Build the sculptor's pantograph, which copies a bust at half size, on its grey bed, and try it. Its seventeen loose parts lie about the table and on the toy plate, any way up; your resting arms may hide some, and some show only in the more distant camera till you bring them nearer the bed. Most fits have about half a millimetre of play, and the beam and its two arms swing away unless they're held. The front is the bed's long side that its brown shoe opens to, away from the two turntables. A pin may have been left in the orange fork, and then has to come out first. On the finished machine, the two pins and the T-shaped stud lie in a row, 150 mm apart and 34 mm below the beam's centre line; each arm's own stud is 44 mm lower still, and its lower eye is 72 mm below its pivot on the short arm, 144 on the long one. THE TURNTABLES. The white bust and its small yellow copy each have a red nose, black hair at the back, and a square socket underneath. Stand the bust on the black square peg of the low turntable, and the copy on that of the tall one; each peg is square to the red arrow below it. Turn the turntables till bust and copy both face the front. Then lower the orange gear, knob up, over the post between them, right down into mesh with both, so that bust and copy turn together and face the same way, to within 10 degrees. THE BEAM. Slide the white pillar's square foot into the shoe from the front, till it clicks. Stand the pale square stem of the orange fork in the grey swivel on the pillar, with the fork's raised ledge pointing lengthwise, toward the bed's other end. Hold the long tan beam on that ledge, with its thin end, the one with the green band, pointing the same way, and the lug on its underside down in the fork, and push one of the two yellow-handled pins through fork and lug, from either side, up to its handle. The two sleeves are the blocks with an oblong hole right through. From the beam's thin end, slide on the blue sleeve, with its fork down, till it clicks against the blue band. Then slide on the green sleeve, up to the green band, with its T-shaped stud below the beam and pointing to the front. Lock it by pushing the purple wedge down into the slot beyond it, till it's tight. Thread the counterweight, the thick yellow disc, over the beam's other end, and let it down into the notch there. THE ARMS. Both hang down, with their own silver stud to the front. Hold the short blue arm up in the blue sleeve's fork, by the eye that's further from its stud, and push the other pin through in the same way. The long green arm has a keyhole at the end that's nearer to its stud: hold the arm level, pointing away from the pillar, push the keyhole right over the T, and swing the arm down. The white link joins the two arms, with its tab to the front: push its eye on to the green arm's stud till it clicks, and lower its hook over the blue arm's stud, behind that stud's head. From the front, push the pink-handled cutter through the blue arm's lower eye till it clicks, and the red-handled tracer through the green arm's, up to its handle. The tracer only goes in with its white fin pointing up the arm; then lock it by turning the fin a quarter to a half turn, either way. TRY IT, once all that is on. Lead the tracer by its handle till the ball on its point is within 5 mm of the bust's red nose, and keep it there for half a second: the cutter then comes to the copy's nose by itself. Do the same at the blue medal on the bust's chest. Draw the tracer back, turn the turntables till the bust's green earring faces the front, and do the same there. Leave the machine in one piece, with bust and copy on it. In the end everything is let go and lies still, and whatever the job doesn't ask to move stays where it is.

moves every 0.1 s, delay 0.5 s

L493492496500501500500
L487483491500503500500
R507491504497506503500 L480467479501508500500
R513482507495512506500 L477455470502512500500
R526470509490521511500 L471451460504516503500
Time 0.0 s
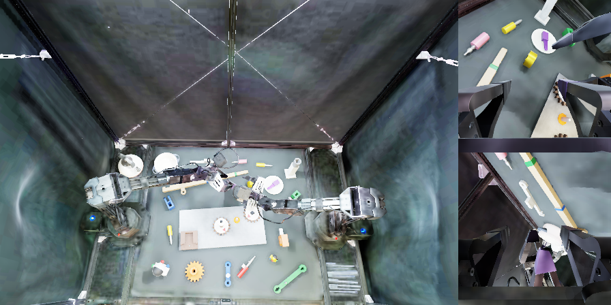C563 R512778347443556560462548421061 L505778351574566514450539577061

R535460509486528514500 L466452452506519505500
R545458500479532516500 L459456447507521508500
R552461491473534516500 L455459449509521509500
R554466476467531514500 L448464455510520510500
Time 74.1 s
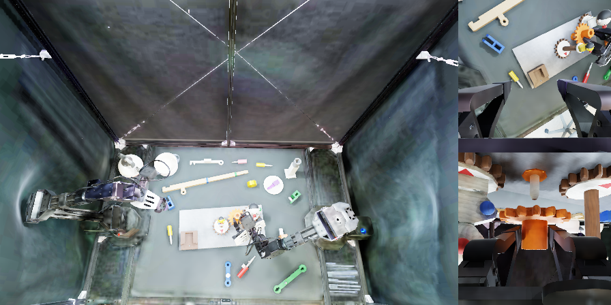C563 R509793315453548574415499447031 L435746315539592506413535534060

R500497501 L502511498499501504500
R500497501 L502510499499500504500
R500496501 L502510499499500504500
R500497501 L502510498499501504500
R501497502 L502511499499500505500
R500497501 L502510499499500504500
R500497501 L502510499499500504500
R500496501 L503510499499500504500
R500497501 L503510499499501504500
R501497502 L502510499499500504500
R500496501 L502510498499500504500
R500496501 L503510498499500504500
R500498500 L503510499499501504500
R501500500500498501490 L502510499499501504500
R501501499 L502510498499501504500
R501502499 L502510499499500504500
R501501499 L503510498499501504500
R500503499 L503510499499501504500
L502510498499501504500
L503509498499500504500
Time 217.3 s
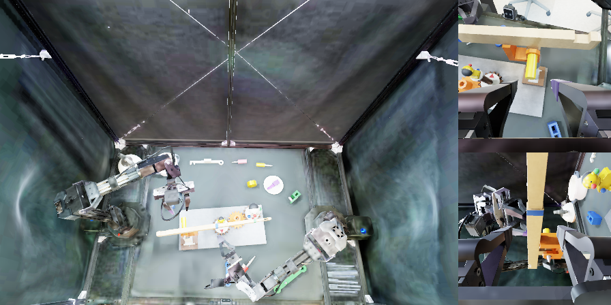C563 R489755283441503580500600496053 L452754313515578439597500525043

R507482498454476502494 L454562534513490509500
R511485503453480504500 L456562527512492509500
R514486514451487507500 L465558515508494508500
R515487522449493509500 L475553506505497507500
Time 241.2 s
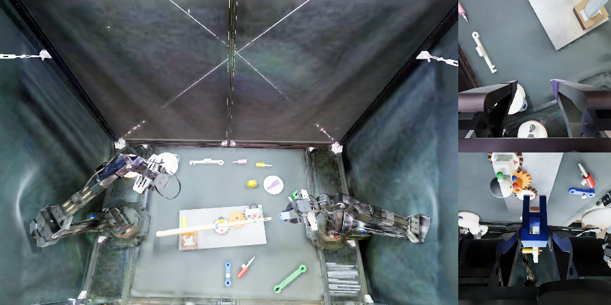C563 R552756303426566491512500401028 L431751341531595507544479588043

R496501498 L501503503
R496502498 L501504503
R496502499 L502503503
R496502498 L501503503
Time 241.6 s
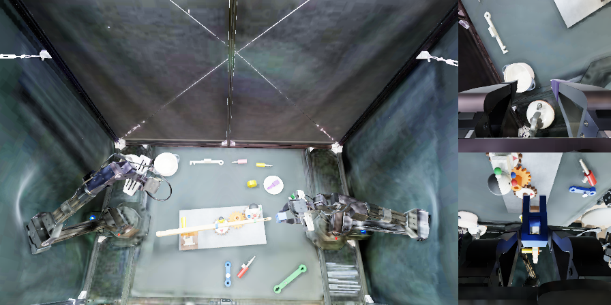C563 R549756303426566490513500401028 L423749343527593523542467584043

R496502498 L501504502
R496502498 L501504503
R496502498 L501504503
R496502499 L501503503
R497502499 L501503503
R498501498 L502503503
R499501498 L502504502
L501503503
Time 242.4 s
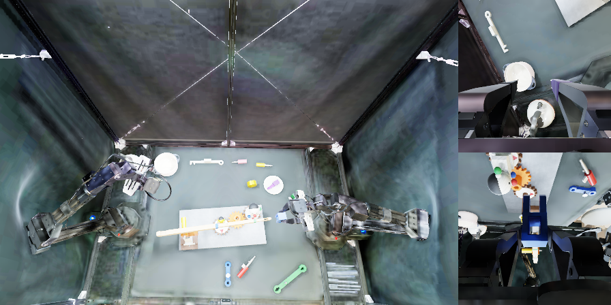C563 R549756303426567490513500401028 L423749344527593524542466584043

L501504503
L501503502
L502503503
L501504503
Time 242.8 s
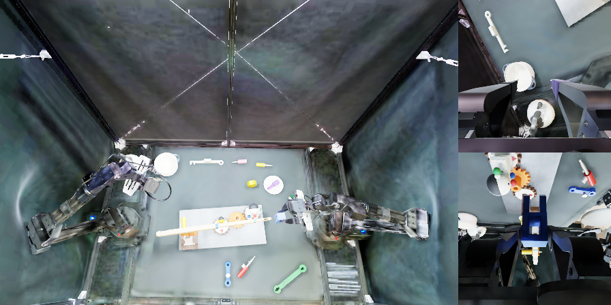C563 R549756303427567490513499401028 L423749343527593524542466584043

L501503503
L502503503
L502503503
L502503503
L501504503
L501503503
R498503500500500500507 L502504502
R496504500 L502503503
R495505500500499500500 L501503503
R494502500 L501503503
R494501500500499501500 L502503503
R493498500 L502503503
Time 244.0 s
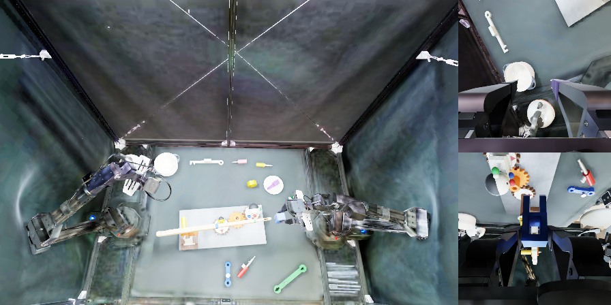C563 R548756303427567489513498401028 L423749343527593524542466584043

R495496500 L501503503
R495497500 L502503503
R495498499 L501503503
R494499499 L501504503
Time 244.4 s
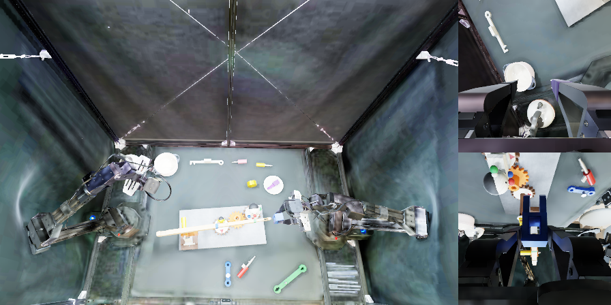C563 R546757303427567489514498401028 L423749343527593524542466584043

R495499499 L502503503
R495498500 L502504503
R495499500 L502503503
R494499500 L501503502
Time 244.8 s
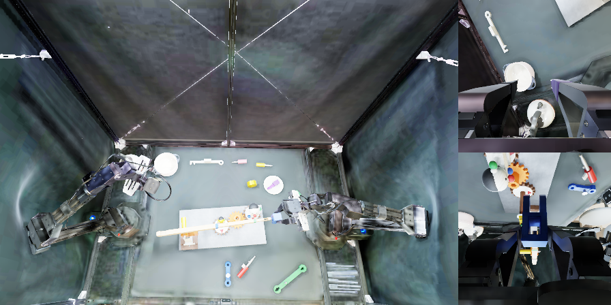C563 R544756303427567488514498401028 L423749343527593524542466584043

R493498500 L501503503
R492499499 L501503503
R491498500 L502503503
R492499500 L502503503
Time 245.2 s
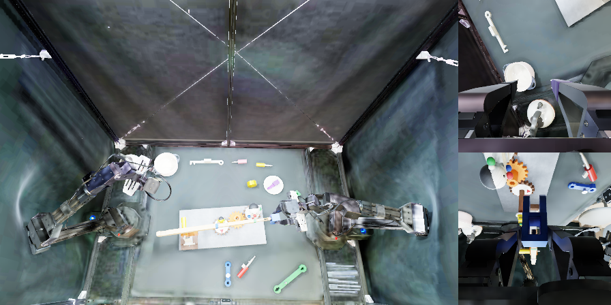C563 R543756302427567488515498401028 L423749343527593524542466584043

R492499500 L502503503
R492498500 L501503503
R493498500 L501503503
R493498500 L502503503
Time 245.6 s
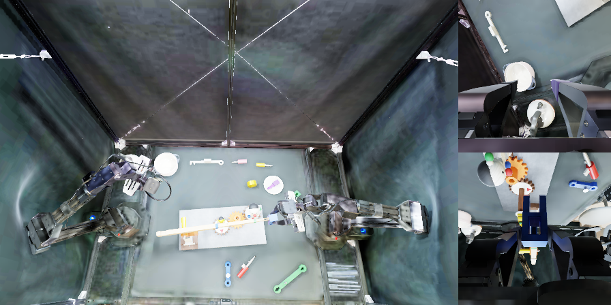C563 R540756302427567488515498401028 L423749343527593524542466584043

R492497500 L502503503
R493497499 L501504503
R492497500 L501503503
R492497500 L502503503
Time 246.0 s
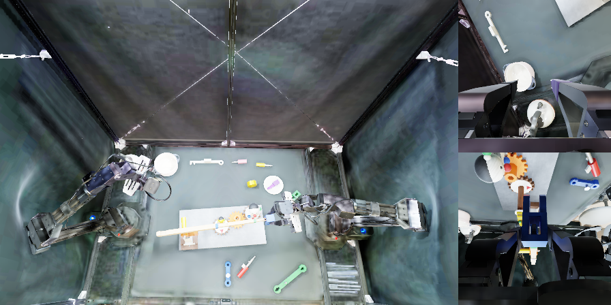C563 R538756301427567488515498401028 L423749343527593524542466584043

R493497500 L502503503
R493497500 L502503503
R492497500 L502503502
R493497500 L501503503
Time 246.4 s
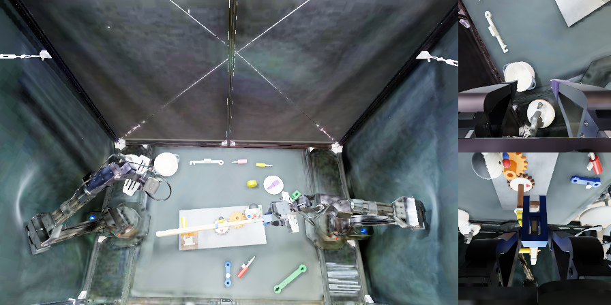C563 R535756301427567488515498401028 L423749343527593524542466584043

R493497500 L502503503
R492498500 L501503503
R493498500 L502503503
R493497500 L502503503
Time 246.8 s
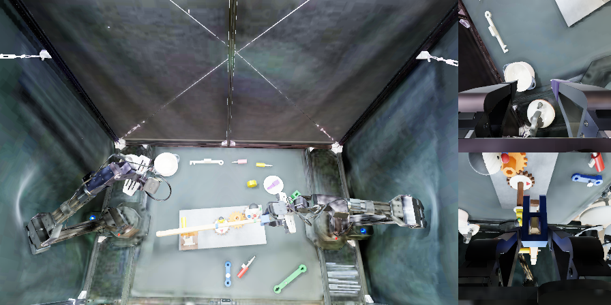C563 R532756301427567488515498401028 L423749343527593524542466584043

R493497500 L501503503
R493496500 L501503503
R494497501500499502500 L501503503
R494498501500498503500 L502503503
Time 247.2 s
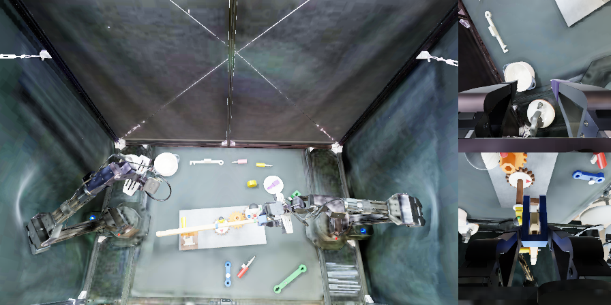C563 R529756300427567488515498401028 L423749343527593524542466584043

R494500502501500499500 L501503503
R494500501500502495500 L501503502
R496499500501503497500 L501503503
R498501499501504499500 L501503503
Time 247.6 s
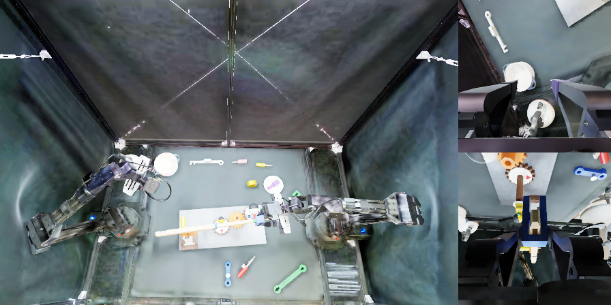C563 R527755300426566487515498401028 L423749343527593524542466584043

R500500500501503504500 L501504503
R500497501500502508500 L502503503
R500500502500500507500 L502503503
R499503502500498504500 L502503503
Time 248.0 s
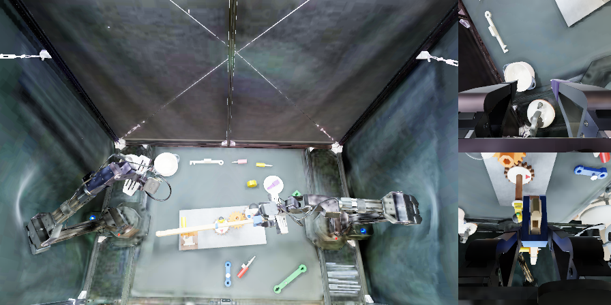C563 R525756300429569488514497401028 L423749343527593524542466584043

R500504503 L501504503
R499502504500499500500 L501503503
R497500504500499498500 L502503503
R496498504500499497500 L502503503
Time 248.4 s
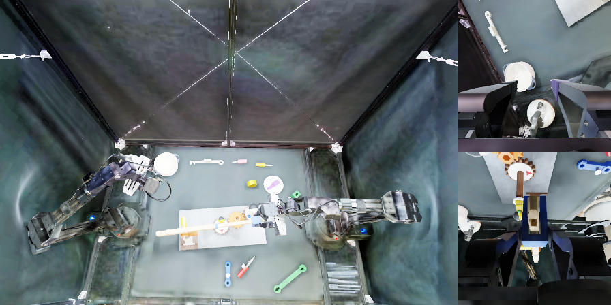C563 R524756299425566490512498401028 L423749343527593524542466584043

R496497503 L502503503
R496498502501500497500 L502503503
R496499501501502495500 L502503503
R499500500501502499500 L501503503
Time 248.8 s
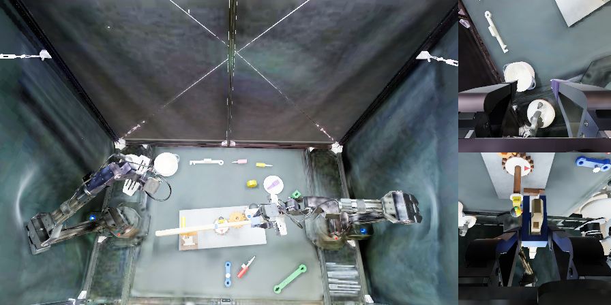C563 R523755299425564487516498401028 L423749343527593524542466584043

R501499499501501504500 L501503503
R500500500500501504500 L501503501
R498499500 L501503501
R496498500 L500502501
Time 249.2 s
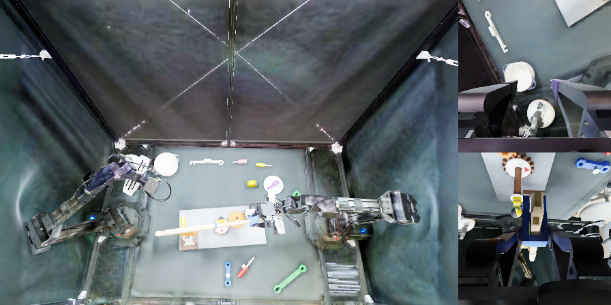C563 R521755300428568487515497401028 L423749344527593524542466584043

R494499500 L500502501
R495497501 L500502501
R498495501 L500503500
R500496500 L501502501
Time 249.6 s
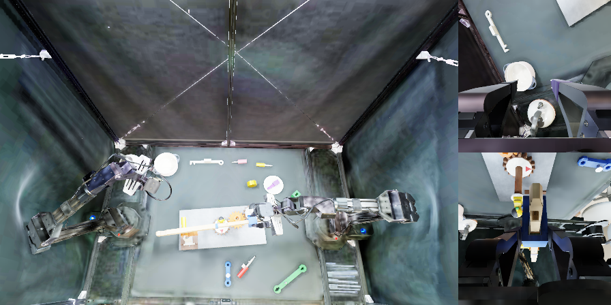C563 R520755299426566488514498401028 L423749344527593524542466584043

R500497501 L500502501
R500496501 L500502501
R501496501 L500502501
R501497501 L500502501
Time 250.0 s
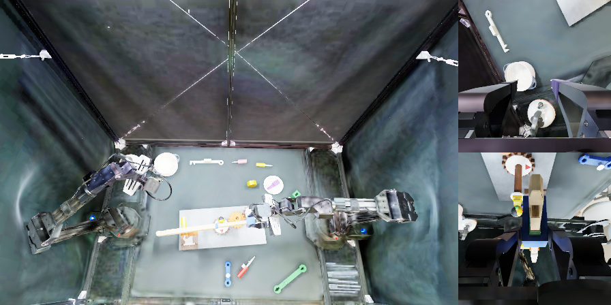C563 R519756299426566488514497401028 L423749344527593524542466584043

R501497501 L501502501
R501497501 L500502501
R501497501 L500502501
R501496501 L500503501
R501496501 L500502501
R501497501 L500502501
R501497501 L500502501
R501497501 L501502501
R501497501 L500502501
R501497501 L500502501
R501496501 L500502501
R501497501 L500503500
R501497501 L501502501
R501496501 L500502501
R501496501 L500502501
R501497501 L500502501
R501497501 L500502501
R501497501 L500502501
R501497501
R498497500 L501502501
R495496500 L500503501
R494497500 L501502501
R493497499 L501502501
R493497499
R493497500 L500502501
R493496500 L501503501
R493496499 L500502501
R493497499 L500502501
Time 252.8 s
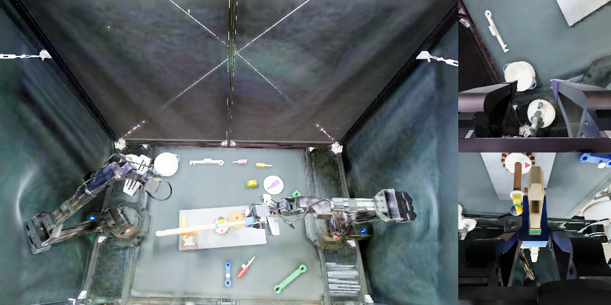C563 R517756299426566488514497401028 L423749344527593524542466584043

R493497500 L501502500
R493497500 L500502501
R493496500 L500503500
R493496499 L501502501
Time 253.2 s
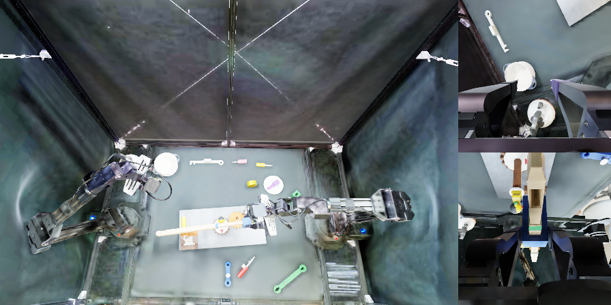C563 R514755298426566488514497401028 L423749344527593524542466584043

R493497499 L500502501
R494497500
R494497500 L501502501
R493496499
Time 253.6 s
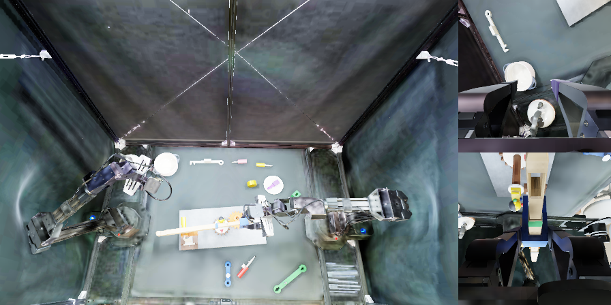C563 R511755298426566488514497401028 L423749344527593524542466584043

R493496499 L500502501
R493496499 L500502501
R493496499 L500502501
R494497499 L500502501
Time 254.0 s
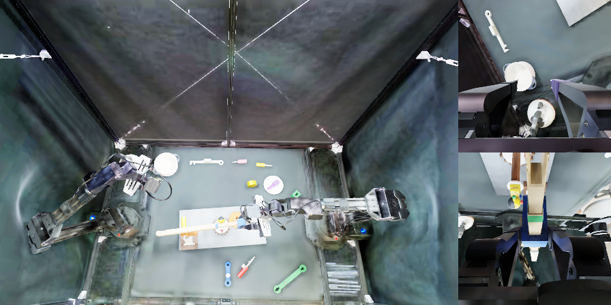C563 R509755298426566488514497401028 L423749344527593524542466584043

R494496499 L500502501
R493497499 L500503501
R494497500 L500502501
R494496499 L501502500
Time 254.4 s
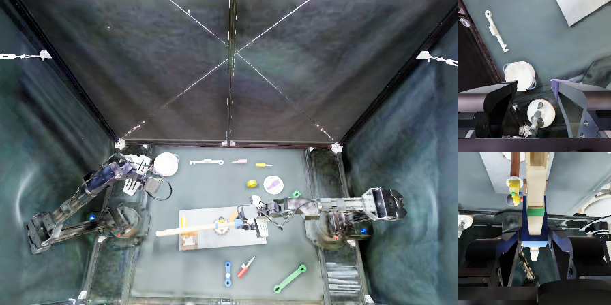C563 R506755297426566488514497401028 L423749344527593524542466584043

R493496500 L500502501
R494496499 L500502501
R494496499 L500502501
R493496499 L500502501
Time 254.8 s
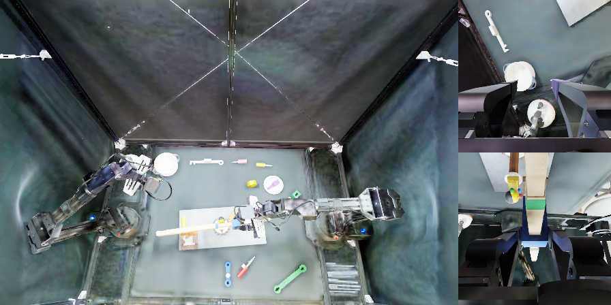C563 R504755297426566488514497401028 L423749344527593524542466584043

R494497499 L500502501
R494497500 L501502501
R493497500 L500502501
R494498499 L500502501
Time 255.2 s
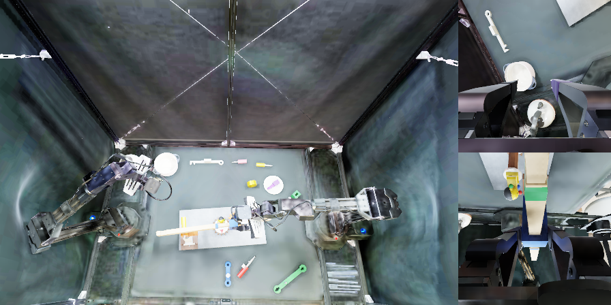C563 R501755297426566488514497401028 L423749344527593524542466584043

R494497499 L501502501
R494497499 L500502501
R495497499 L500502501
R494497499 L500502501
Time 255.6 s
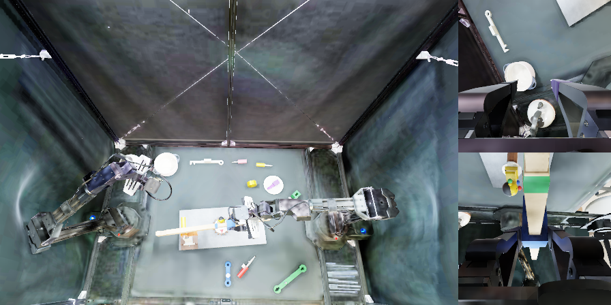C563 R499755296426566488514497401028 L423749344527593524542466584043

R493496499 L500502501
R494496500 L500502501
R495496500 L500502501
R494497499 L500502501
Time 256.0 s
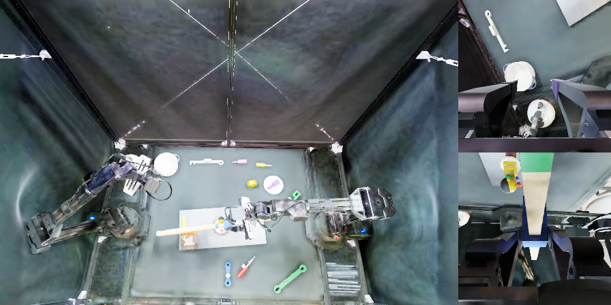C563 R496755296426566488514497401028 L423749344527593524542466584043

R495497499 L500502501
R495498499 L500502501
R494497499 L501502501
R496497500 L500502501
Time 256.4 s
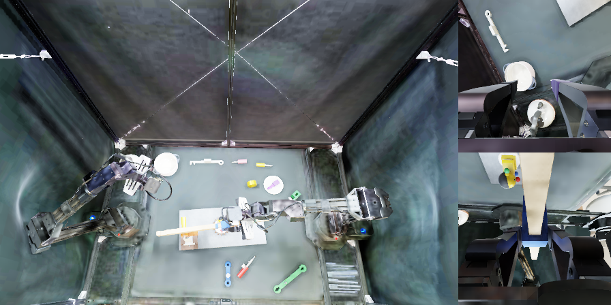C563 R493755296426566488514497401028 L423749344527593524542466584043

R497496499
R498498499
R498497499500500502500
R498496498 L501502500
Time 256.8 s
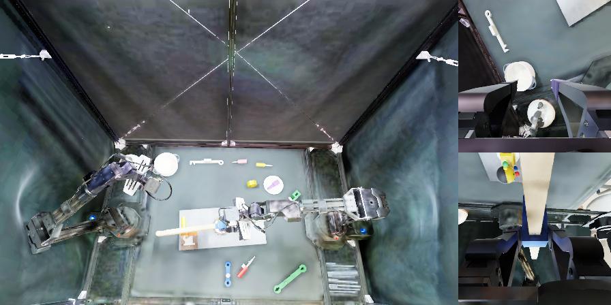C563 R491754295426566488513497401028 L423749344526593524542466584043

R498497498
R499497499
R499497498
R499498498
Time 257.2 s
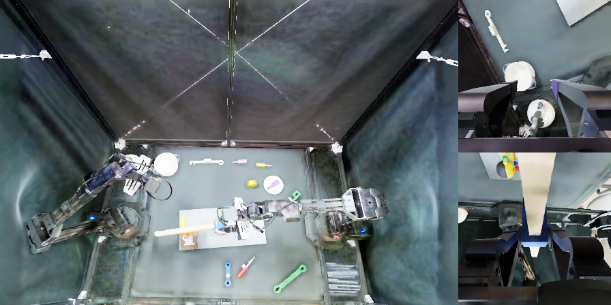C563 R490754295426566488513497401028 L423750344526593524542467584043

R500499499
R502500499501499500500
R504503501501500498500
R505504502
R505504501
R504503500
R504503501
R504502501
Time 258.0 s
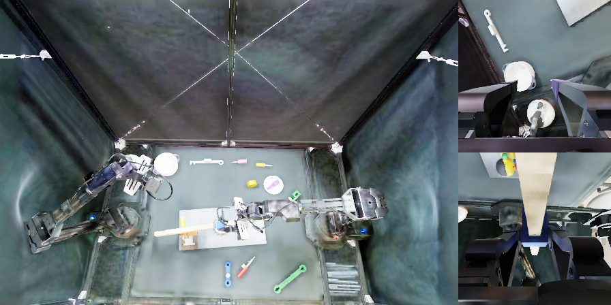C563 R490753295425566488513498401028 L423750344526594524542467584043

R504503500
R504503501
R504503501
R504503501
R504504500
R504503500
R504503501
R504503500
R504503500501499498523
R504503501501500498523
R504500501501500500513
R503497501
R503497500
